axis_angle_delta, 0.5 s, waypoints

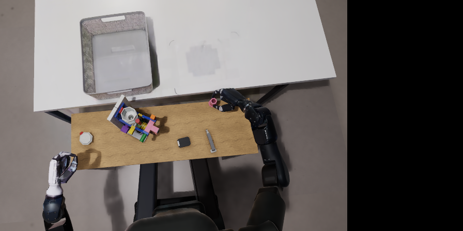R 475 -235 14, -1 90 -44, 100 5 8, 25, tips -55 89 160, -59 135 172, -48 91 112, -66 101 104, -85 106 97. L 321 307 184, 41 -91 7, 84 41 35, 0, tips -4 105 160, -6 136 166, 13 109 112, 26 107 111, 47 108 113. Camera 208 -24 1061, 22 -3 -97, -16 -99 -1

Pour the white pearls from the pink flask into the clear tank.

right position: -1.5 -5.0 -2.7; rotation: 0.32 0.41 -0.86 8.6; gripper: 0.0; thumb: 0.0 0.0 0.0; index: 0.0 0.0 0.0; middle: 0.0 0.0 0.0
left position: 0.0 0.0 0.0; rotation: 0.50 -0.83 0.25 0.1; gripper: 0.0; thumb: 0.0 -0.1 0.0; index: 0.0 -0.1 0.0; middle: 0.0 0.0 0.0
